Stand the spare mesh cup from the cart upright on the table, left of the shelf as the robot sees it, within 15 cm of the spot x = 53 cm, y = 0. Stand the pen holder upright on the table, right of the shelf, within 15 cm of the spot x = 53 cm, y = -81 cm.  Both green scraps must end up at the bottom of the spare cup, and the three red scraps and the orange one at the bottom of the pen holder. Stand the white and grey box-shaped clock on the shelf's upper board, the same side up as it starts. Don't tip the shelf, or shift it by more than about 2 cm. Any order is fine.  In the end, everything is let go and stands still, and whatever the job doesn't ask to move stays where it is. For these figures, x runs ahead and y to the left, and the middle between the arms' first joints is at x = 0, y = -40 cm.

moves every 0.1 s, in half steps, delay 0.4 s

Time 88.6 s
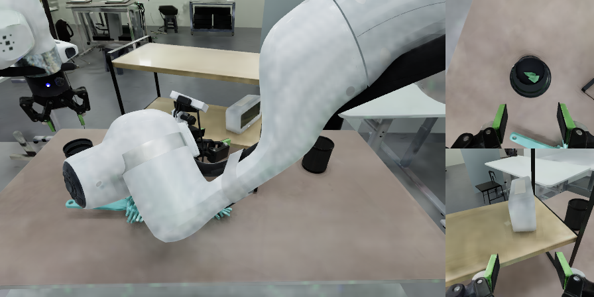C537 R500587377554529579582500443074e568515305 L398591390489598519585500552065e392500262

hold
hold
hold
R517502523507500495500
R534504549511498491500
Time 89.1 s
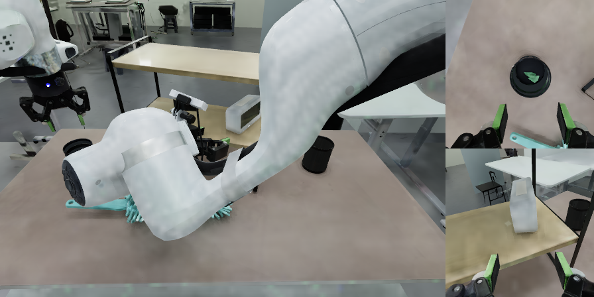C537 R500586378554528579582501443074e568515306 L398591390489598519585500552065e392500262

R528508538507498495500
R523506534505498497500
R528496535509498492500
R532504542509498492500
R523506537
R516498525
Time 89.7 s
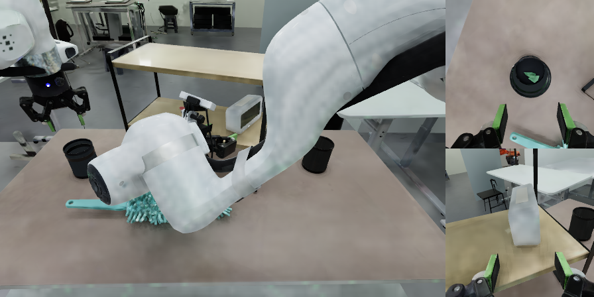C537 R505587385555522581583501444074e569515307 L398591390489598519585500552065e392500262

R517498523
R514500518
R509500514
R509498511
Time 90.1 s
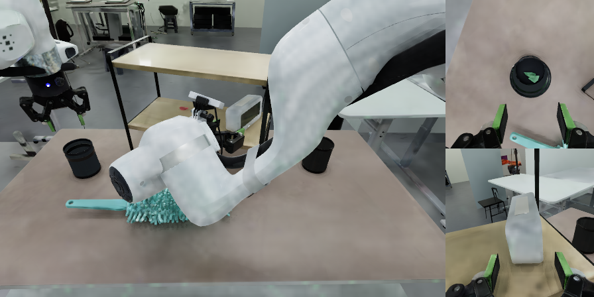C537 R510588393555517582583500444074e570515308 L398591390489598519585500552065e392500262

R511498512
R511500512
R509498514
R509498514
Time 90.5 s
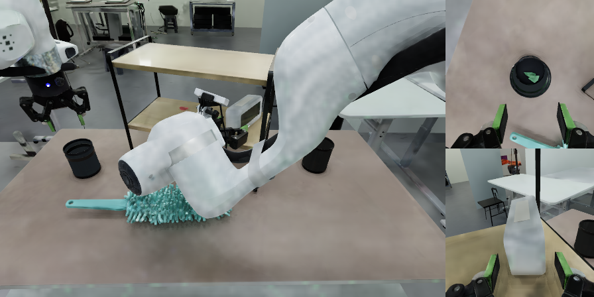C537 R513588396555517582583500444074e572515308 L398591390489598519585500552065e392500262

R508498509
R504500501500500500460
R501500499500500500460
R501498499500500500460
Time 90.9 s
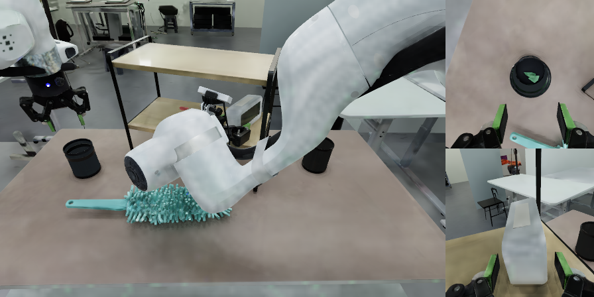C537 R514588399555517582583500444074e572514308 L398591390489598519585500552065e392500262

R501500499500500500460
R501500499500500500460
R501500499500500500460
R501500499500500500460
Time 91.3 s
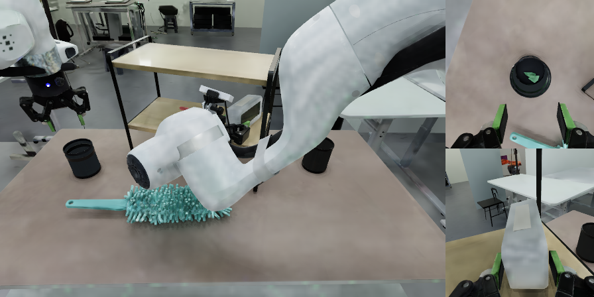C537 R515588399555517582583500444052e573514308 L398591390489598519585500552065e392500262

R501500499500500500460
R500500500
hold
hold
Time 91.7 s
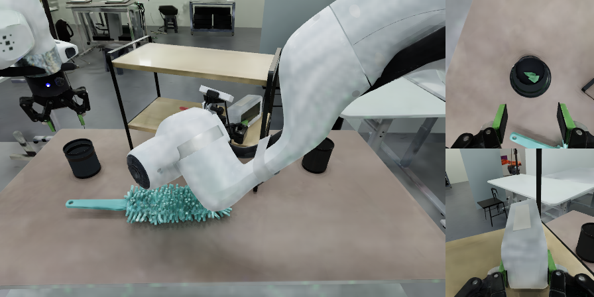C537 R515588399555517582583500444046e573514308 L398591390489598519585500552065e392500262

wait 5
R494494492
R488490484
R474486460
R466488445
R472492451
R472492456
R469490456
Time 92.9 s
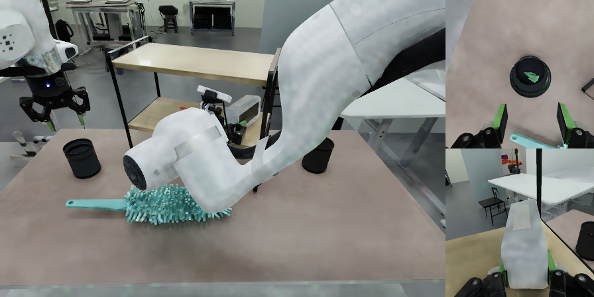C537 R512587396555517582583501444046e571514307 L398591390489598519585500552065e392500262

R460488440
R476492460
R480492466
R472492459
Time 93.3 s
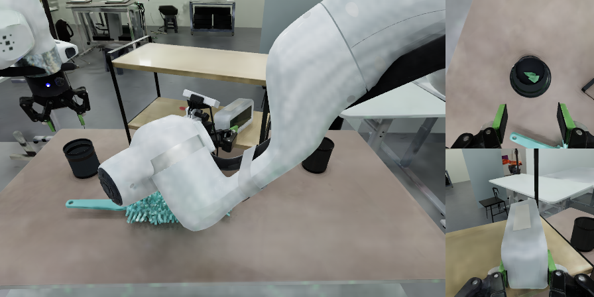C537 R505585385555517582583501444046e568514305 L398591390489598519585500552065e392500262

R458486436
R475490459
R480490471
R474490463
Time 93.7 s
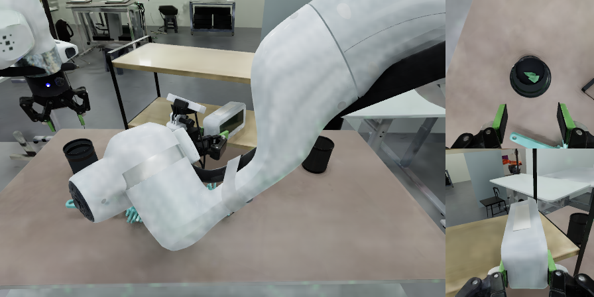C537 R499583376555517582583500445046e564516303 L398591390489598519585500552065e392500262

R460482437
R476486457
R483460471501498499490
R478430464500496500490
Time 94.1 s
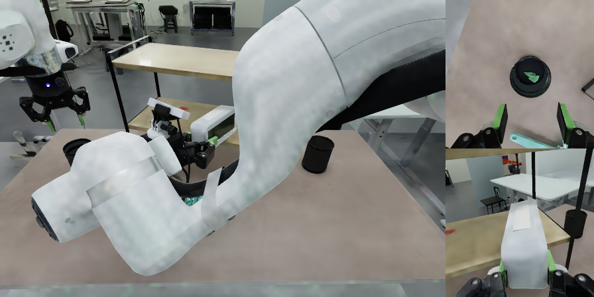C537 R492581367555517582583501445046e560517302 L398591390489598519585500552065e392500262

R475396453500492500490
R488390462
R500396494500496497490
R500398500499494499490
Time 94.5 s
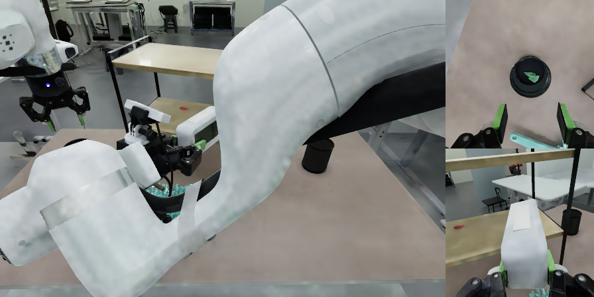C537 R486573358553517583584501446046e558517298 L398591390489598519585500552065e392500262

R507398519501492499490
R516402539501494499490
R521442561499496499490
R519470565499494499490
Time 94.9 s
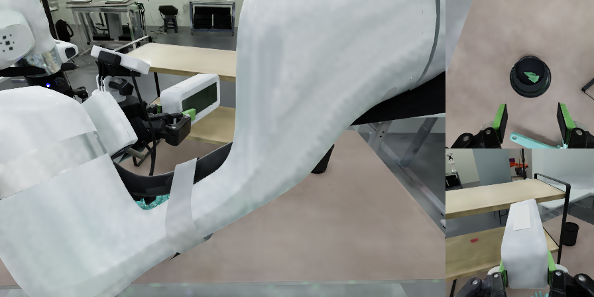C537 R484550353549517585586501450046e564511290 L398591390489598519585500552065e392500262

R521486564
R515488537
R514492539501496499490
R516498552
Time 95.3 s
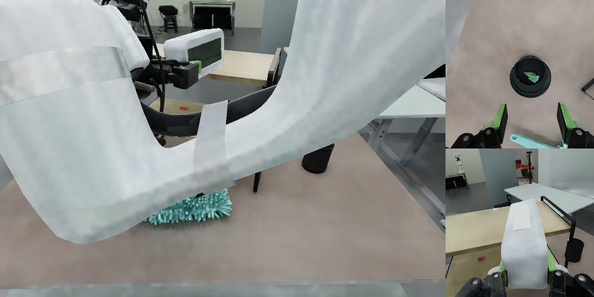C537 R488536363546518587588500453046e571506286 L398591390489598519585500552065e392500262

R525498574501496499490
R514498545
R512502535501496499490
R520504547
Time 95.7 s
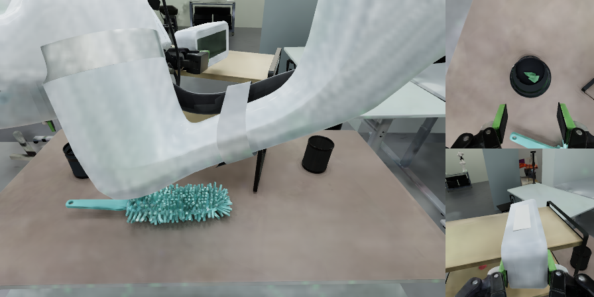C537 R491535373544517588589500455046e575505285 L398591390489598519585500552065e392500262

R525508571501496499490
R514506547
R508508524
R511508521501498499490
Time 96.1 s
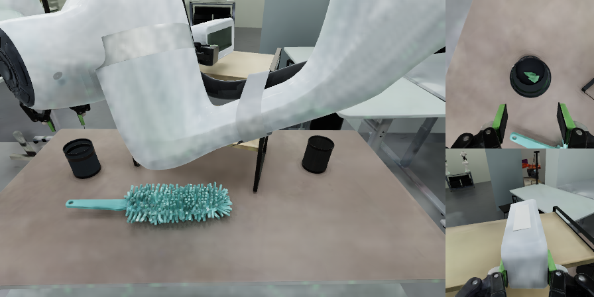C537 R495535384543517589590500457046e577504285 L398591390489598519585500552065e392500262

R515512532
R512508529
R505502512
R503506508
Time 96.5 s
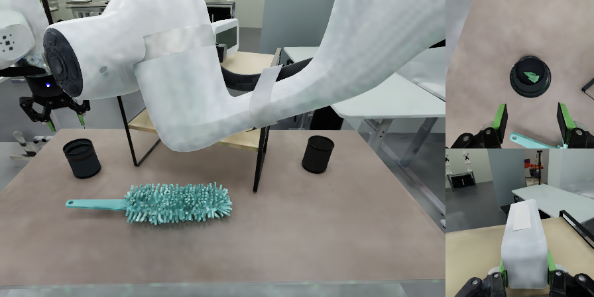C537 R498538392541517589591500458046e578504286 L398591390489598519585500552065e392500262

R503510508
R503512511
R502510510
R502510507
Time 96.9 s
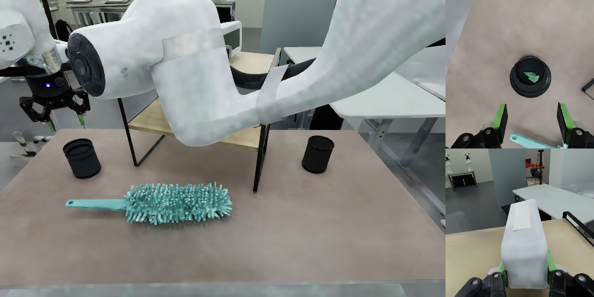C537 R500540396541517590591500459046e579504287 L398591390489598519585500552065e392500262

R500512503
R499508501501498501523
R499502501501500501523
R501500501501500499523
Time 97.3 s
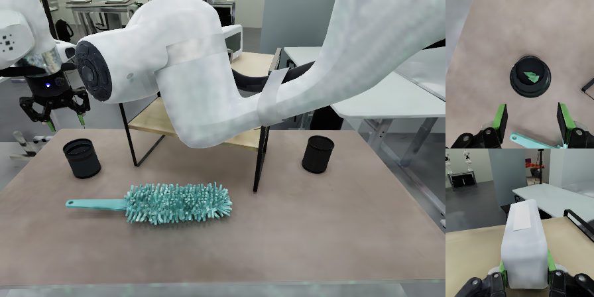C537 R500542398541517590591500459046e579504288 L398591390489598519585500552065e392500262

R501500501500500497517
R500502500500500497508
hold
hold
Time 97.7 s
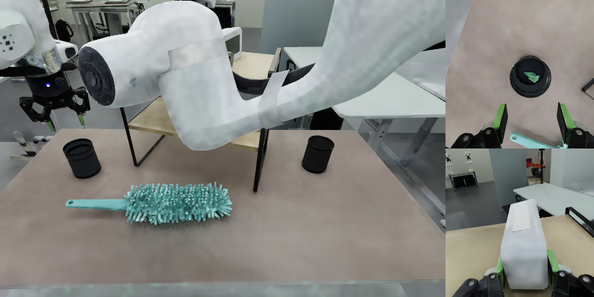C537 R500543398540517590591501459061e579504288 L398591390489598519585500552065e392500262

hold
hold
hold
hold
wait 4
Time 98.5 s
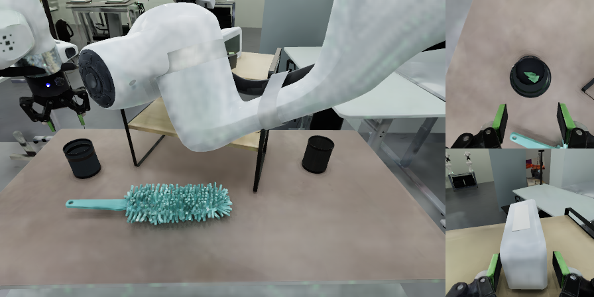C537 R500543398540517590591500459069e578504288 L398591390489598519585500552065e392500262

hold
R489498474
R476496446
R480498450
R481494459497500503473
R474494460496500504473
R461490439495498503476
R478496456497500500486
R473514482496500502495
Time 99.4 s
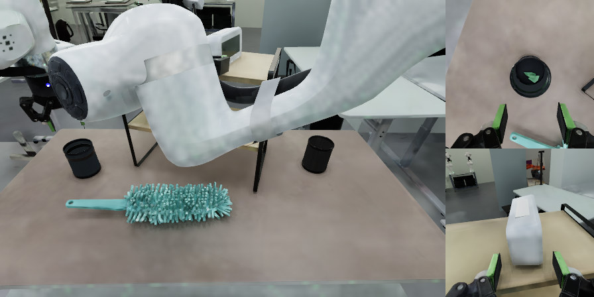C537 R496542389540517590591500459066e577504286 L398591390489598519585500552065e392500262

R457532488493500502500
R441538477492498503500
R450540484495498503500
R459548501495498503500
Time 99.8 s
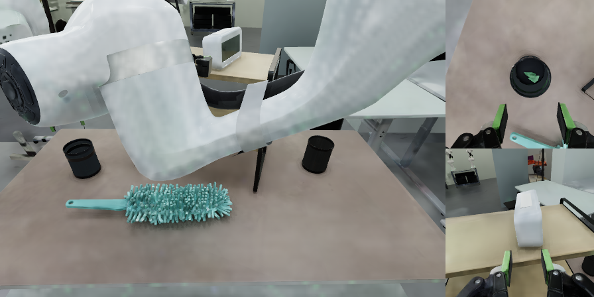C537 R489541380539520590592500460042e574506287 L398591390489598519585500552065e392500262

R459558509495500503500
R472534504
R475530504497500503500
R471542509495498503500
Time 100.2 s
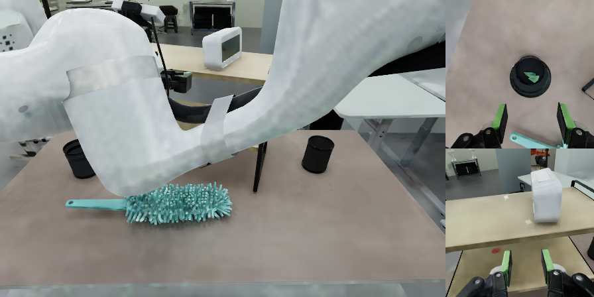C537 R477553378537527589593500462042e567510293 L398591390489598519585500552065e392500262

R461564514495498503500
R474540511
R477532511499498501500
R472540513496498502500
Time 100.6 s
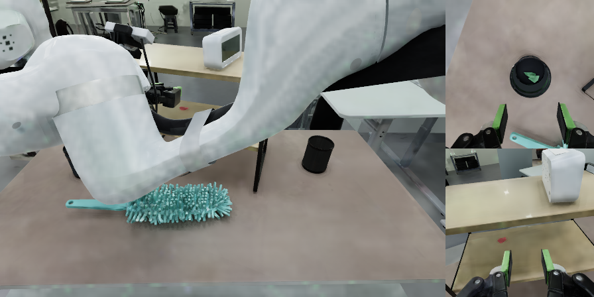C537 R472560379536530588593500463042e562514298 L398591390489598519585500552065e392500262

R463564521493498502500
R477540514
R483528517497498503500
R484530521495498503500
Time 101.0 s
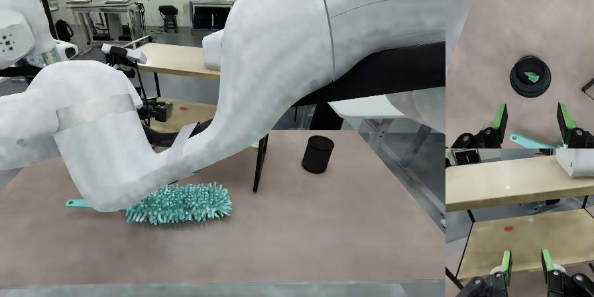C537 R466570382534533588593500464042e557520302 L398591390489598519585500552065e392500262

R480546528495498503500
R483538525
R488518511499498501500
R494510510
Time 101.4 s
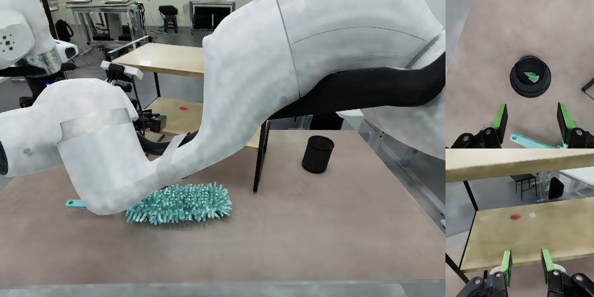C537 R462579386533536587593500464042e553525305 L398591390489598519585500552065e392500262

R497510516
R498512517497498500500
R496510513
R496504510
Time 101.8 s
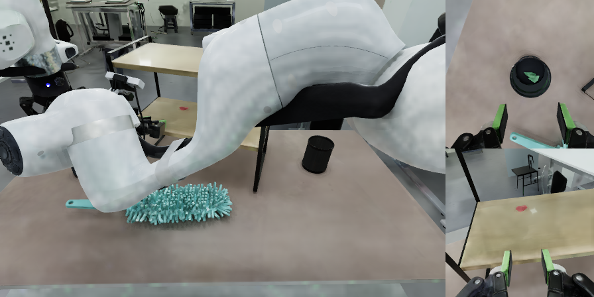C537 R460585390532538587594500465042e551528308 L398591390489598519585500552065e392500262

R498508509499500501500
R498508511
R498506509
R497502503
